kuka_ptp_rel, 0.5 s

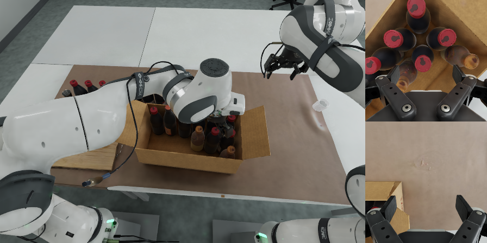R joints 3 -2 3 -95 -1 94 9, 550 -347 332, 0 -1 -100, -4 -100 1, 88. L joints -22 4 -37 -106 2 120 -5, 361 -106 232, 8 -16 -98, -79 -62 4, 87. Camera -7 -3 871, 52 5 -85, 7 -100 -1

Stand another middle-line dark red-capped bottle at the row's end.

L: PTP_REL {A1 -0.11, A2 0.59, A3 0.02, A4 -1.59, A5 0.82, A6 2.04, A7 -0.38}
L: GRIP(87.5)
